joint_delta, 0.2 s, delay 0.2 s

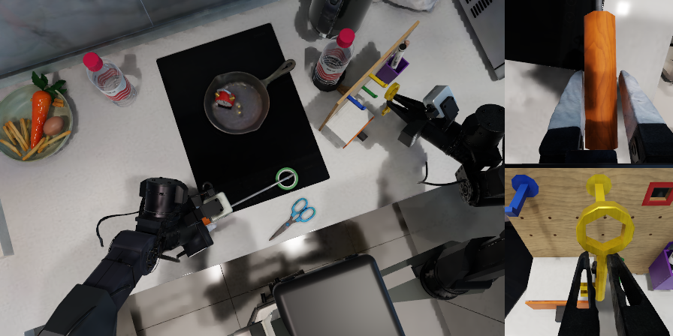R joints -21 90 -12 -71 41 -12, 354 -335 182, 87 37 -33, 39 -92 0, 9. L joints -34 101 -64 23 -11 51, 283 102 116, 4 -41 -91, -99 -11 1, 22. Camera 230 24 906, 15 -6 -99, -38 -93 0

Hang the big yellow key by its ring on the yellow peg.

R536514460526468505491 L500500500500500500478
